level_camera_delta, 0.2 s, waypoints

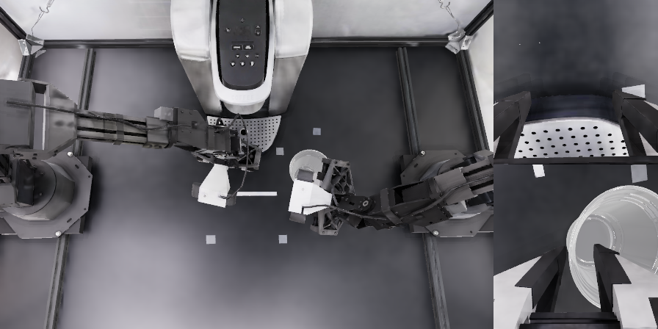R 139 714 155, -37 85 38, 16 -35 92, 21. L -44 757 244, 4 99 15, -98 1 22, 61. Camera 785, -1 96 28, 100 1 0

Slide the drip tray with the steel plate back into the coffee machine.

R504470492500498502501 L499505513500500501500
